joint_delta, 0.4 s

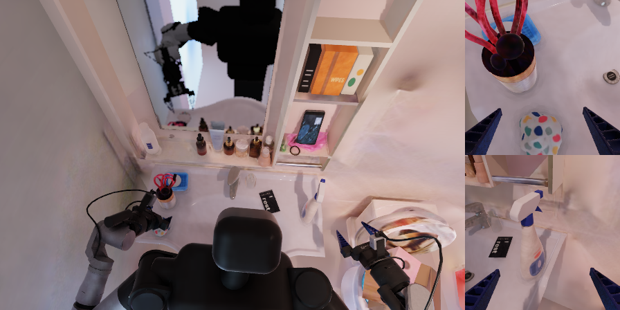R joints 75 -52 -51 -124 12 -42 -9, 241 -414 235, 88 38 -29, 39 -92 -1, 103. L joints 29 46 36 -144 73 70 98, 286 318 120, 61 -29 -74, -39 -92 4, 97. Camera -112 0 1238, 53 3 -85, 8 -100 1

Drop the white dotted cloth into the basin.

L586453497521510469650506
